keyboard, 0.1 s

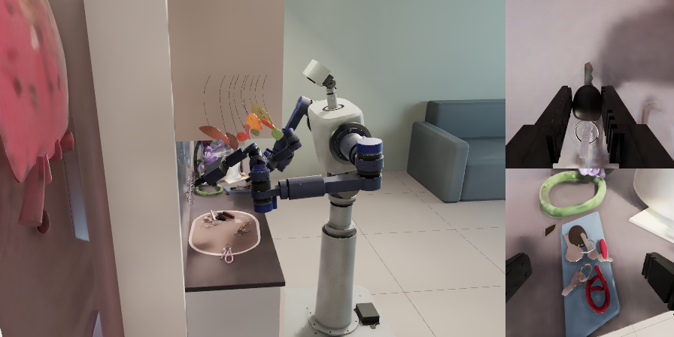R -16 795 2059, -79 60 14, 17 -1 99, 75. L -237 709 1763, -81 58 8, -7 4 -100, 19. Camera 871, 0 34 94, 100 0 0

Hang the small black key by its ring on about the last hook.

L> a1 f1 x19
